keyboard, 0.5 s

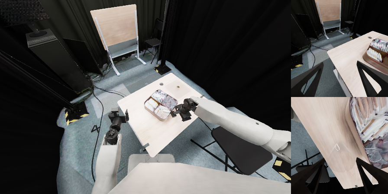R 285 679 284, 0 100 1, -30 -1 95, 87. L -192 600 288, -2 36 93, 100 -2 2, 89. Base. Camera 771, -1 82 57, 100 1 0

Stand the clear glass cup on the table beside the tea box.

R> a2 f8 x11
